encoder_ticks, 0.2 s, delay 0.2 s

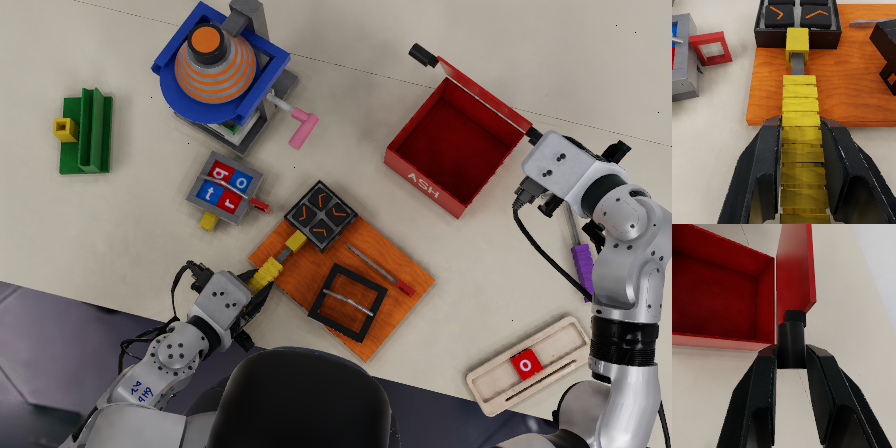R joints -59 -64 21 17 11 18 58, 399 -204 165, 64 46 -62, 77 -39 51, 17. L joints 19 29 -14 -43 -17 34 2, 200 96 22, 77 -41 -50, -48 -88 -1, 20. Camera 85 -28 911, 23 5 -97, 21 -98 0
1378,1321,2289,2244,2176,2256,2704,17,2262,2378,1884,1557,1859,2431,2071,20

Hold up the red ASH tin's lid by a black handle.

1316,1344,2310,2345,2151,2211,2738,7,2262,2378,1884,1557,1859,2431,2071,6
